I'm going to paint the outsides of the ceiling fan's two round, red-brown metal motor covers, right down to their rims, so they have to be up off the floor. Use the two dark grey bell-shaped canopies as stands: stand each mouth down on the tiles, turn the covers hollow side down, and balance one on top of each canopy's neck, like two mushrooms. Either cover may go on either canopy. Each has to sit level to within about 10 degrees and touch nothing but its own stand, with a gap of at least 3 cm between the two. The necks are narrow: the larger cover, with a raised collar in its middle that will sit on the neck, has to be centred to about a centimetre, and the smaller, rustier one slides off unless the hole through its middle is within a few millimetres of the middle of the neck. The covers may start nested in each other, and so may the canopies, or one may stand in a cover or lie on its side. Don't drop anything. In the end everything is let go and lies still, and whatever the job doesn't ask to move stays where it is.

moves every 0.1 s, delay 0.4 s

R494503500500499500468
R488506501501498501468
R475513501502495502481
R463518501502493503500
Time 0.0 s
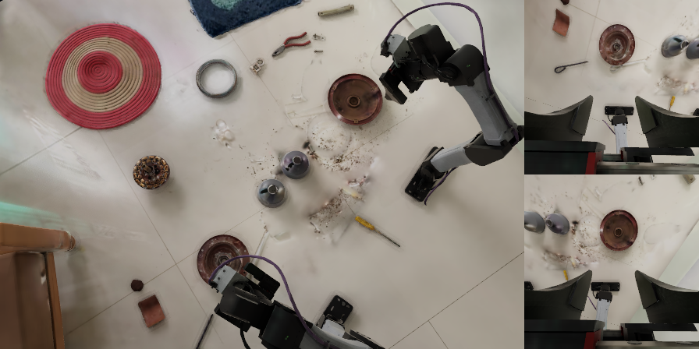C578 R594771374460587528557500582087 L492772229461588527558501582087

R463516502503494503500
R461516503504495504500
R459518501504495505500
R457519499504494505500
R455520497504494505500
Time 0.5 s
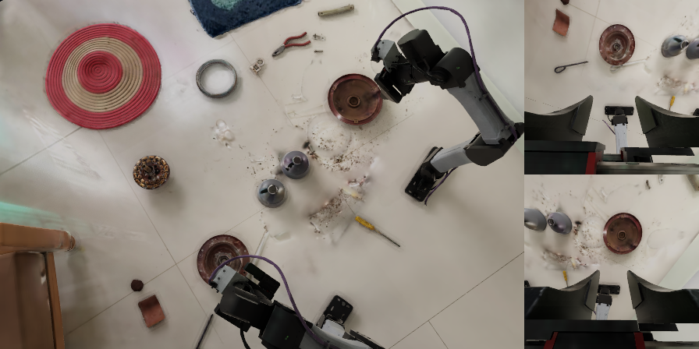C578 R588775373458587525552500586055 L492772229461588527558501582087

R455520496504495506500
R456520494504495506500
R457520491504495506500
R457520489504495507500
R459520487503495507500
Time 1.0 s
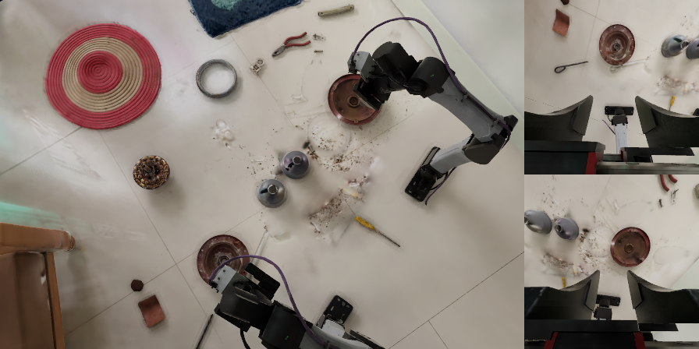C578 R574783370453585523542500591055 L492772229461588527558501582087

R460521484503495507500
R461520482503495507500
R462521480503494507500
R464521478502495507500
R465521477502495507500
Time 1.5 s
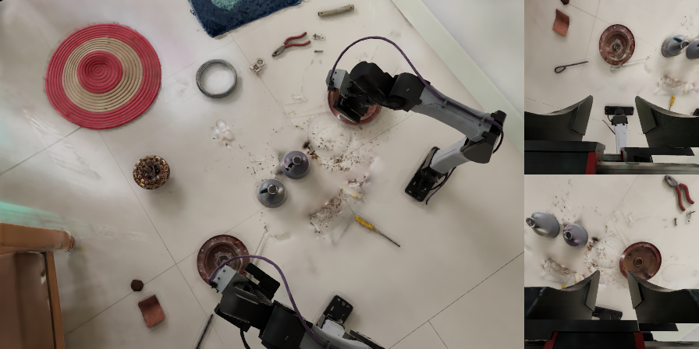C578 R560793364447582519533499595055 L492772229461588527558501582087

R466520476502495508500
R468520474502495508500
R470520472501495508500
R472519471501495508500
R478512481501497507500
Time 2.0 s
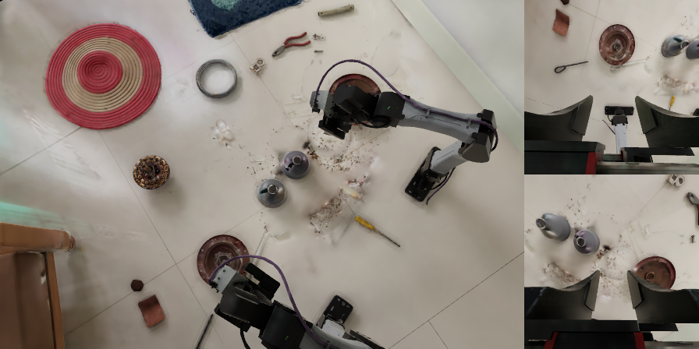C578 R549802353441580514522499597055 L492772229461588527558501582087

R481510484501498506500
R482508486501499506500
R484511483500498505500
R486512483500498504500
R488510486500499504500
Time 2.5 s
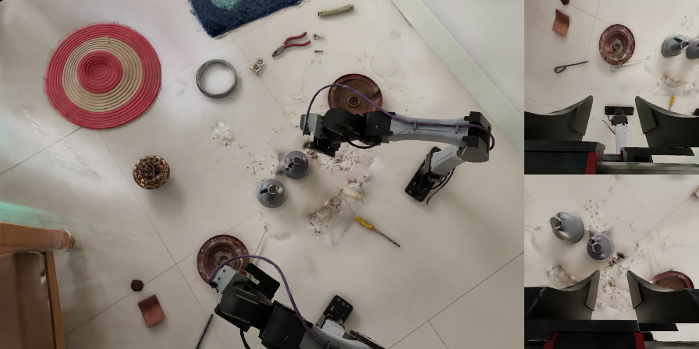C578 R542810342436576509513499599055 L492772229461588527558501582087

R489507490500499504500
R490506491500500504500
R491506492500500503500
R492507491
R492507491500499502500
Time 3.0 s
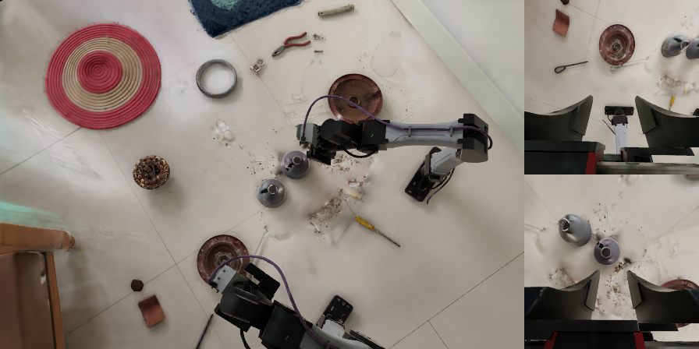C578 R539814336433574506509500600055 L492772229461588527558501582087

R493507492
R494505495
R495504496
R495503497
R496503498
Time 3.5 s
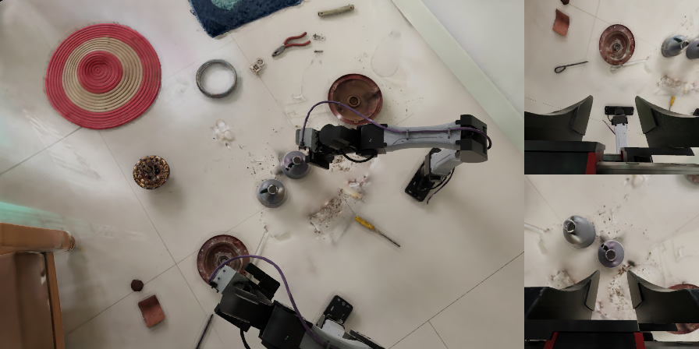C578 R537815333432573505507500600055 L492772229461588527558501582087

R496503498
R496503498
R496503498
R496503498
R496503498
R497503498
R498502499
hold
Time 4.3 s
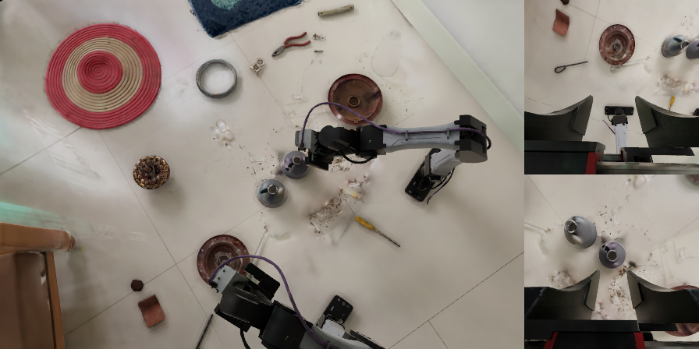C578 R537816333431572505507500600055 L492772229461588527558501582087

hold
hold
hold
R498504500
R497507500
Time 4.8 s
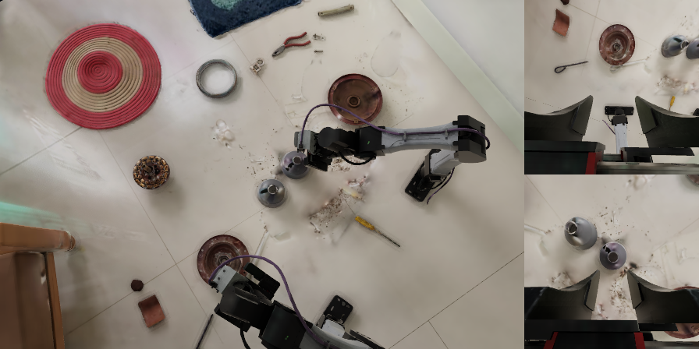C578 R536816332431572505507500600055 L492772229461588527558501582087

R494514500
R491518500
R488519500
R487517500
R489510500
R489506500
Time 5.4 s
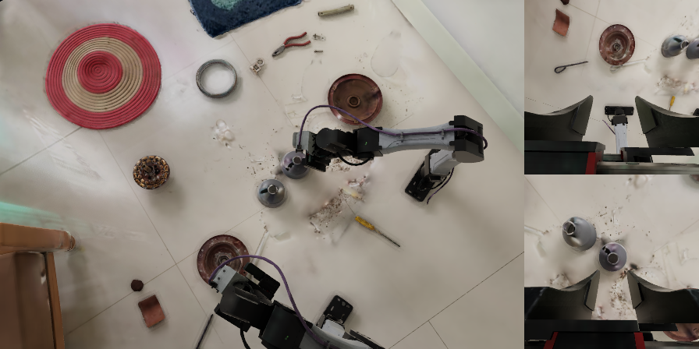C578 R535819332431572505507500600055 L492772229461588527558501582087

R490504501
R491504501
R491503501
R490502501
R490500501
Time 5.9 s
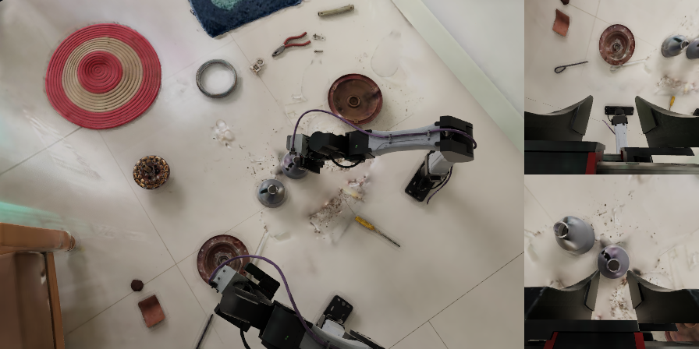C578 R531826332432573505507500600055 L492772229461588527558501582087

R490499501
R490496501500500503500
R490493501500500503500
R491492501500500503500
R492492500500500503500
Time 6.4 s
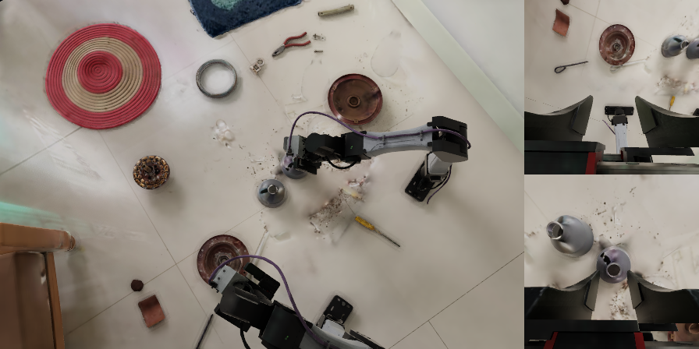C578 R530830332432574505507500600055 L492772229461588527558501582087

R492491500500500503500
R493491500
R493492500
R494492500
R494492501
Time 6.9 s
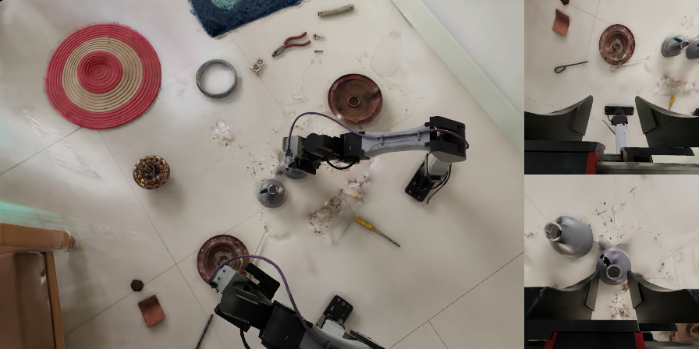C578 R529831332432573505507500600055 L492772229461588527558501582087

R494492501
R494492501
R494492500
R494492500
R494492500
R494492500
R494492500
R494492500
R494492500
R494493500
R496495500
R498498500
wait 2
R499499500500500500460
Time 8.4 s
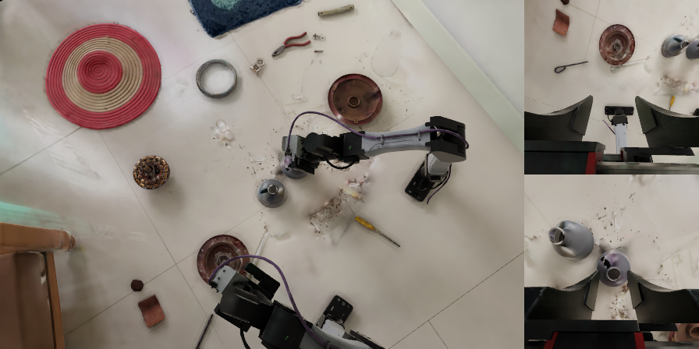C578 R528829332431572505507500600055 L492772229461588527558501582087

R499499500500500500460
R500499500500500500461
R502502500500500499471
R502502500500500499471
R502502499500500499471
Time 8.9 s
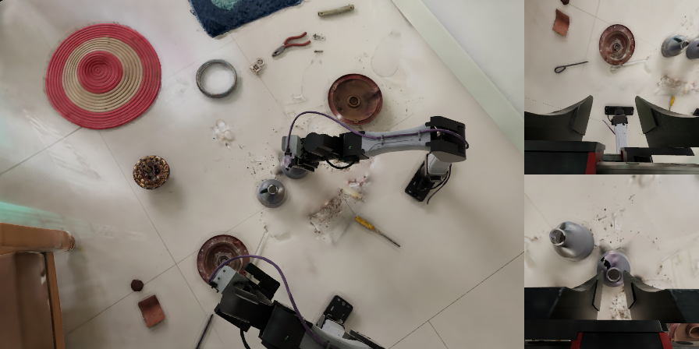C578 R527829333430571505508500600034 L492772229461588527558501582087

R502502500
R502502500
R502502500
R502502500
R502502500
R502502500
R502502500
R502502500
R502502500
R502502500
R502502500
R502502500
R502502500
R502502500
R502502500
R502502500
R502502500
R502502500
R501502500
R501502500
R501502500
R501502500
R501502500
R501502500
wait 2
R501495500
R501489500
R499474503
R498460506500501500490
R492450522500505502490
R489447537500508503490
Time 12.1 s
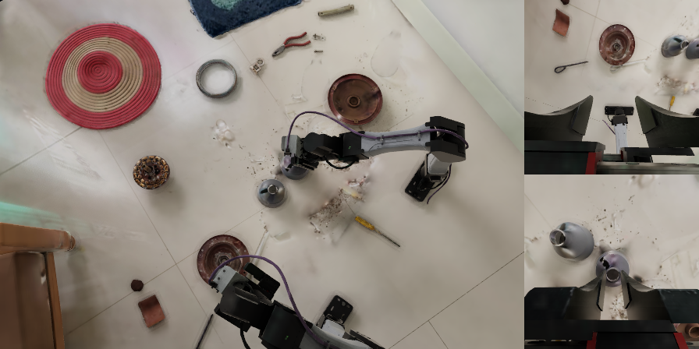C578 R527829333431572505508500600029 L492772229461588527558501582087

R491457548500511503490
R494471553500512501490
R496485550500511499490
R498494535500507498490
R498495536500507499490
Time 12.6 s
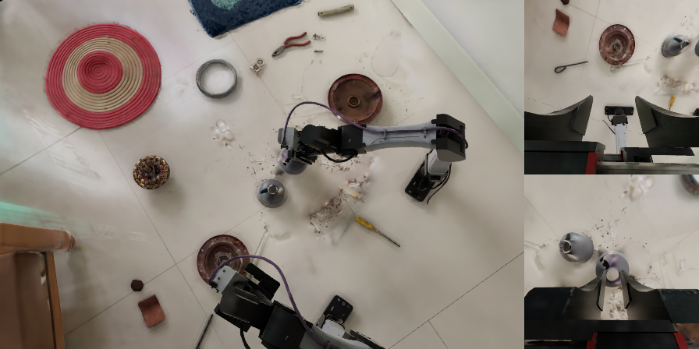C578 R524817337431572508511500599029 L492772229461588527558501582087

R498492540500508500490
R495489549500510502490
R496490541500508502490
R498493540500508502490
R499496540500507501490
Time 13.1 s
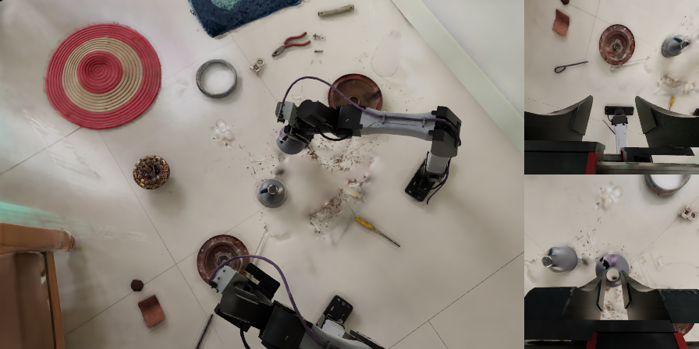C578 R522813353433573516524500597029 L492772229461588527558501582087

R499497547501509502490
R500496540501507502490
R502498539501507502490
R501499540501507502490
R501501547501508503490
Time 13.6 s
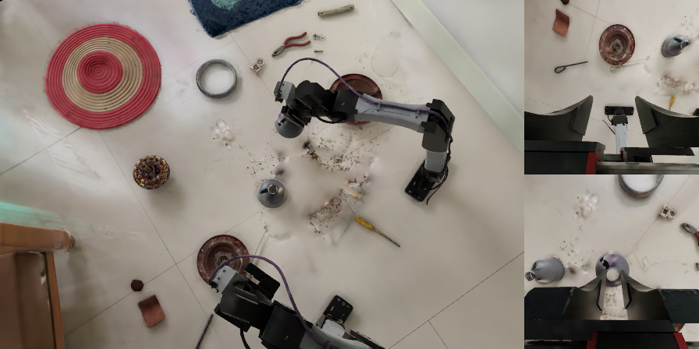C578 R522813368436573524534500594029 L492772229461588527558501582087

R502508546501508503490
R502512539501507503490
R497509529502504504490
R493508520503502505490
R493508515503501506490
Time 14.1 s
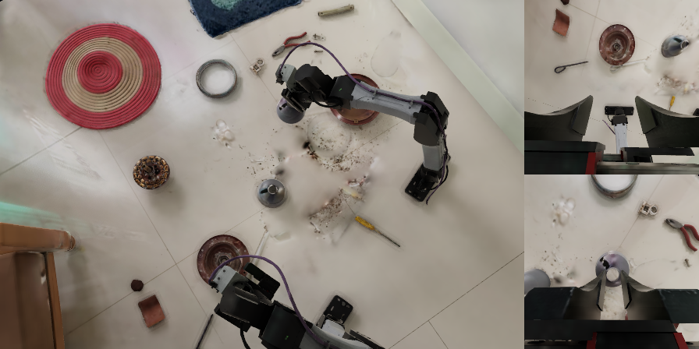C578 R523817381439574529543500590029 L492772229461588527558501582087

R495509512503501505490
R497510511502501504490
R497505511502501504490
R497504511502501504490
R497505511502501504490
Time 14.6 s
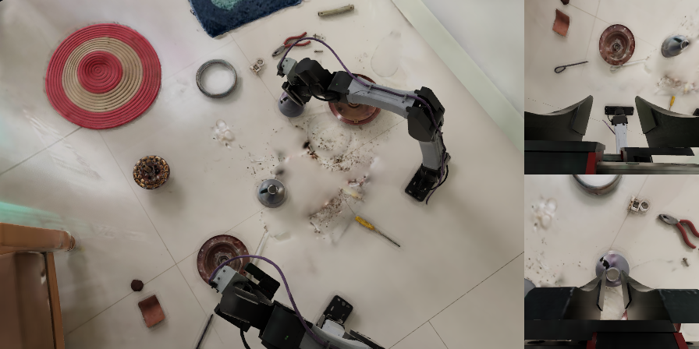C578 R525824389442574532548500588029 L492772229461588527558501582087

R498507511502501503490
R498506511502501503490
R498505510501501503490
R498504510502501503490
R499502510502501503490
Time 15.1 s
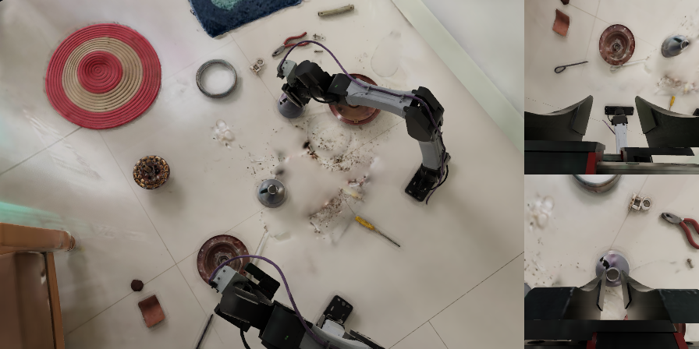C578 R524827389441574533548500588029 L492772229461588527558501582087

R499502510502501503490
R499501510501501503490
R499500510501501503490
R499500510501501503490
R499500510501501503490
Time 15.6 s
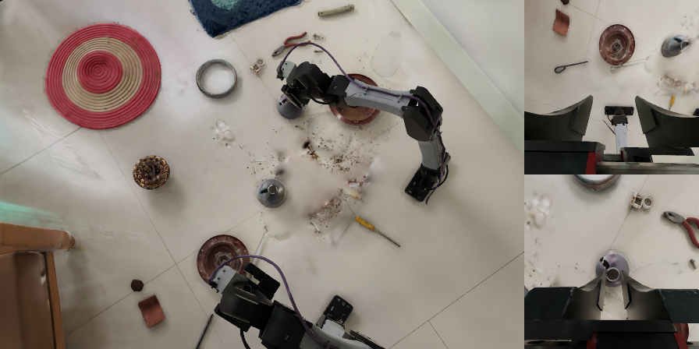C578 R524829390441574533548500588029 L492772229461588527558501582087

R499500510501501503490
R499500510501501503490
R499500510501501503490
R499500508
R499500504
hold
R498500499
hold
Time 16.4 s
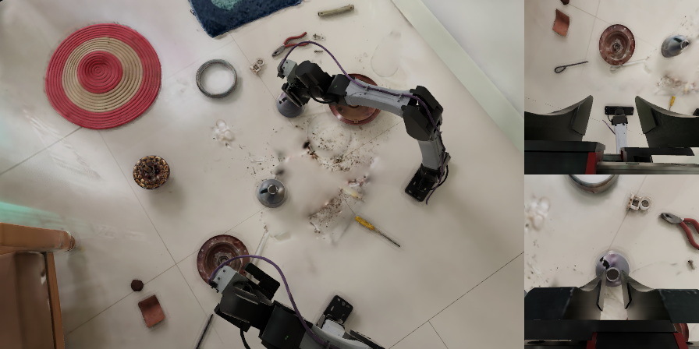C578 R524829391440572534549500587029 L492772229461588527558501582087

hold
hold
R499499498
R499499498
R499499498
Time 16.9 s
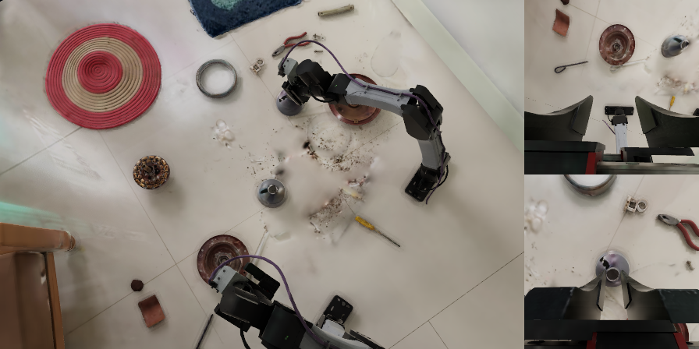C578 R524829393440572535550500587029 L492772229461588527558501582087

R499499498
R499499498
hold
hold
hold
hold
R500499499500499500526
R500499499500499500526
R500499499500499500524
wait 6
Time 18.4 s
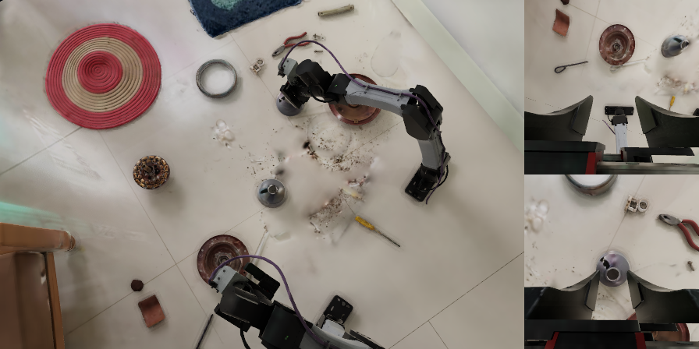C578 R524829392439572534549500587055 L492772229461588527558501582087

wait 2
R502495499 L494501503503498499460
R504492498 L489503505506496497460
R509482495 L475510511513491494474
R514472492 L463515517520487492500
R521459488 L457524519526483491500
R525447486 L457532520529483490500
R523448487 L460537516531482490500
R520459488 L461537514533482491500
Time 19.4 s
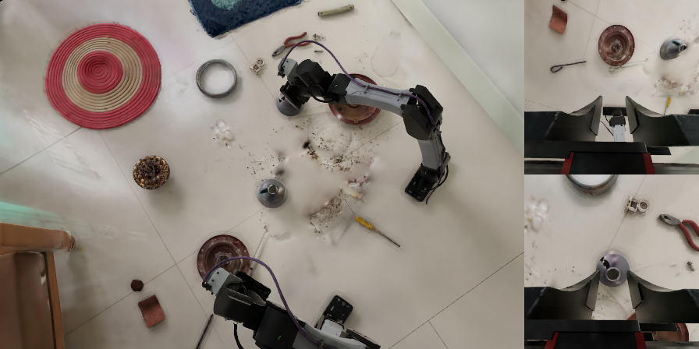C578 R524829392439572534549500587055 L488774229463589528553495584047

R516478491 L467539510535482492500
R513490492499501497500 L471540507535483493500
R511493494499501497500 L479540503536484494500
R509491495 L484537500536484496500
R509490497 L492534498535486497500
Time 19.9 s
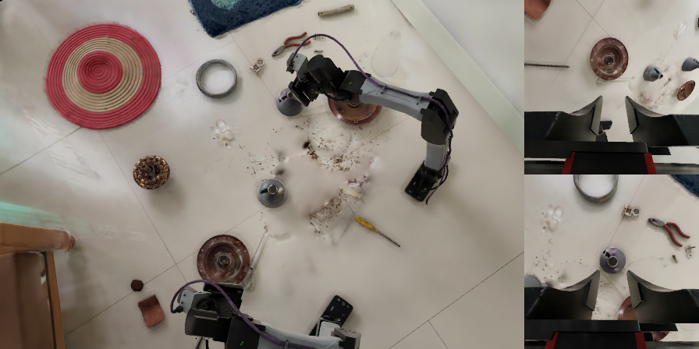C578 R529815389437570535549500587055 L475792230468584545526462589047

R508490498 L498530497534487499500
R508489498 L501522499530490501500
R507489498 L504517499528492502500
R507489498 L504510500524494504500
R507489498 L506509500521496503500
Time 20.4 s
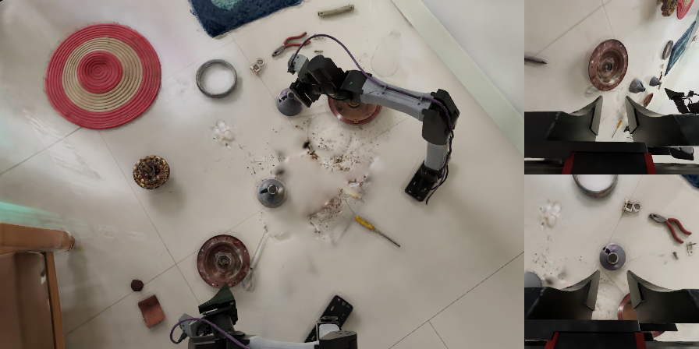C578 R531815389439572534549500587055 L473814227467571562497433574047

R507489498 L506506500517497502500
R507489498 L505503501515498502500
R507489498 L506502501513499502500
R507489498 L507502501512500502500
R506489499 L507503501511500501500
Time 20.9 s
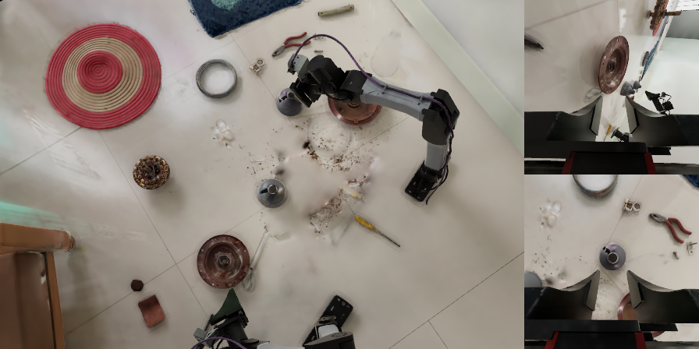C578 R531816388439572534549500587055 L478827224459553574483416551047

R504489499 L507503501510500501500
R502492500 L507503501509500501500
R502496500 L507502501509500501500
R501498501 L506501501508501501500
R501497501 L505499502507501501500
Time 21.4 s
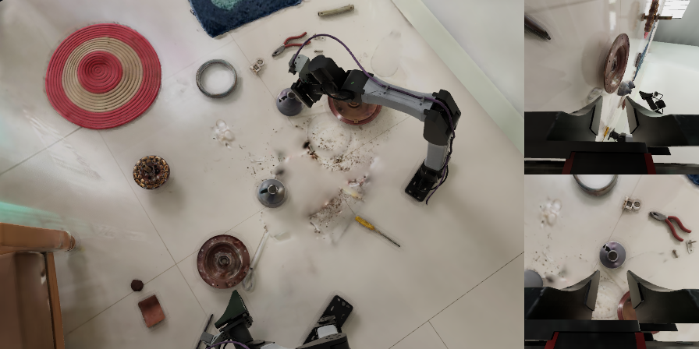C578 R532814388440572534549500587055 L480832224455544578481410540047

R501497501 L504497502506502501500
R501497501 L504496502506502500500
R501497501 L504496502505501500500
R501497501 L504496502505501500500
R501497501 L504495502505501500500
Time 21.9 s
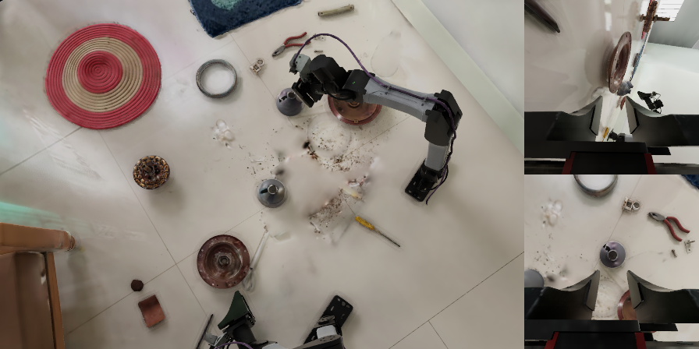C578 R532814388440572534549500587055 L482834223454541579480409536047

R501497501 L504495502505502500500
R501497501 L504495502505502500500
R500498501 L504496502505502500500
L504496502505501499500
L504496502504501499500
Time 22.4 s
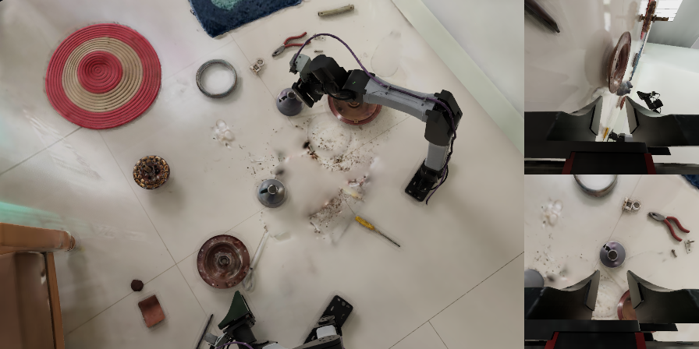C578 R532813388440572534549500587055 L482834223454540579481408535047

L504496502504501500500
L504496502504501500500
L504496502504501500500
L504496502504502500500
L504496502504502499500
L504496502504502499500
L504496502504501499500
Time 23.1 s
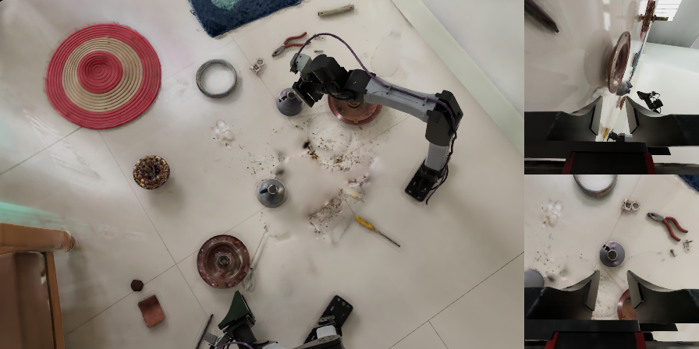C578 R532813388440572534549500587055 L482834223454540579481408535047

L504496502504501499500
L504496502504502499500
L504496502504502500500
L504496502504502499500
L504496502504501499500
L504496502504501499500
L504496502504502499500
L504496501504502499500
L503498503504502499500
L503500505504501499500
L501505509504501499500
L499510513504501500500
L498513516504502500500
L496513518503502500500
L495506512
L494502511
L494501511
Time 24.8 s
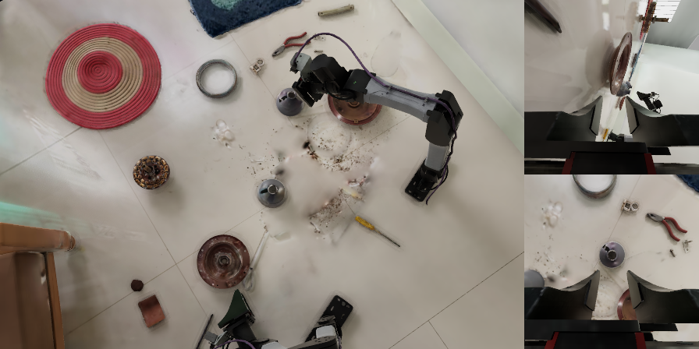C578 R532812388440572535550500587055 L482837225454539580480408533047

L497502510
L498503510
L497502509
L498501510
L498501510
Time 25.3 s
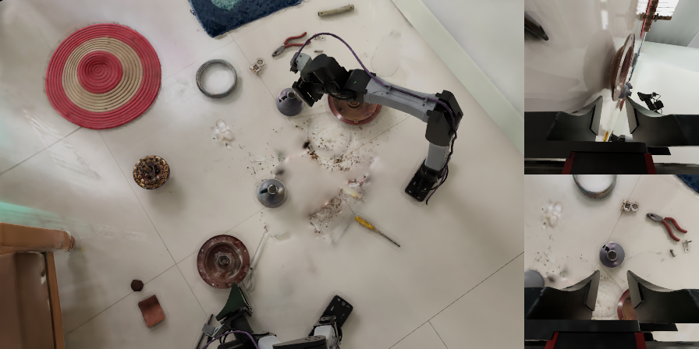C578 R532812388440572535550500587055 L480839229454537581481407532047

L497501510
L497501508
L498501507
L497500506
L498500505
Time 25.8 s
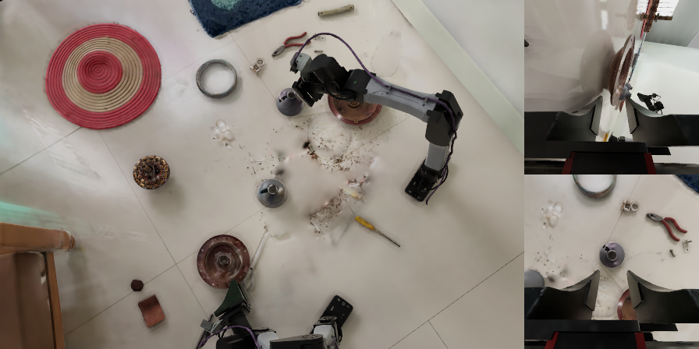C578 R532812388440572535550500587055 L478840232454537581481407532047

L499500504
L499500503
L499500503
L500500503
L500500503
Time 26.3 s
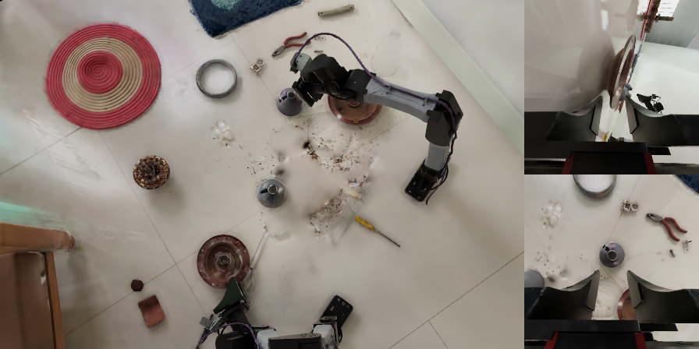C578 R532812388440572535550500587055 L477841234454538581480407532047

L500499503
L500500503
L500500503
L500500503
L500500503
L500500503
L500499503
L500499502
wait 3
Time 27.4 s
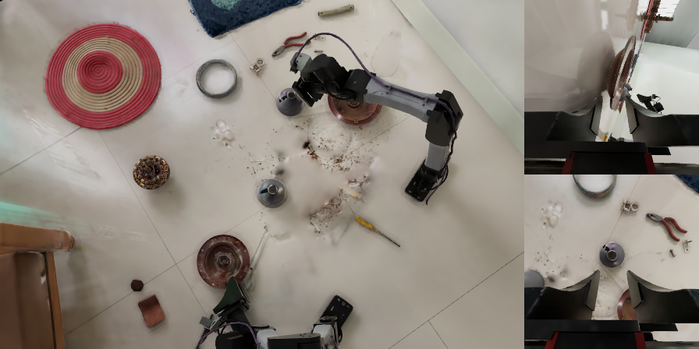C578 R532812388440572535550500587055 L477841234455538581480407532047

L500499501500500500460
L500499501500500500460
L500500500500500500471
L501501500500500500490
L501502500499500499490
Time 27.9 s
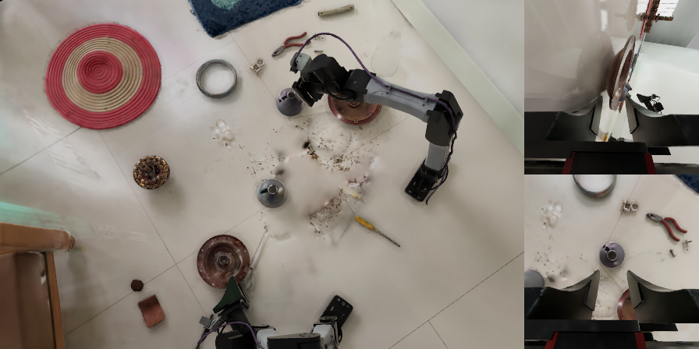C578 R532812388440572535550500587055 L477841234455537581480407532038

L501503499499499498490
L502504499
L502504499
L502504499
L502504499
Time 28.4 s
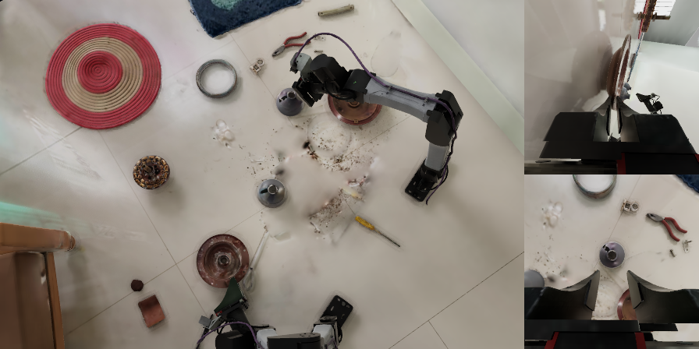C578 R532812388440572535550500587055 L477840235454535582482406531010

L502504499
L502504499
L502504499
L502503499
L502503499
L502503500
L502503500
L502503500
L502503500
L502503500
L502503500
L502496499
L502488499
L502471500
L501455500
L499442500
L497435500500502502494
L498438503496503501500
L499435509493506503500
L500438517485510505500
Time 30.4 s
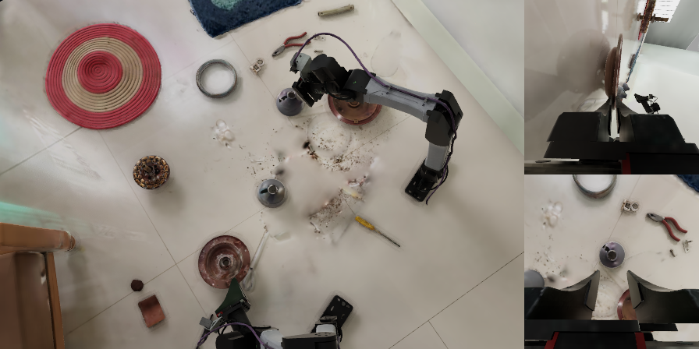C578 R532813388440572535550500587055 L478833235454539580478408532006

L503444521479513506496
L507451523475516508496
L510456521473517510496
L512458520474519513496
L511458519475520515496
